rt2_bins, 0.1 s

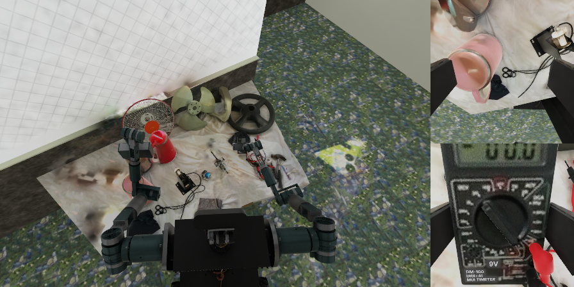R 687 -206 85, 54 -3 -84, -4 -100 0, 68. L 458 396 391, -1 3 -100, 1 -100 -3, 79. Camera -84 17 1506, 49 -2 -87, -5 -100 -1

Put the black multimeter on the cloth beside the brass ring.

0 122 132 125 128 135 130 74 128 128 128 128 128 128 0
